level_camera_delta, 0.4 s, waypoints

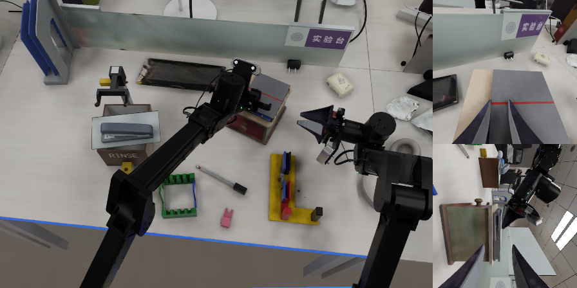R 224 829 484, -96 0 29, 0 -100 0, 40. L 90 820 572, 48 51 72, 87 -14 -48, 26. Camera 953, -1 90 44, 100 1 0

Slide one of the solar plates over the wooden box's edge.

R500500500499501500501 L519500491499503499499
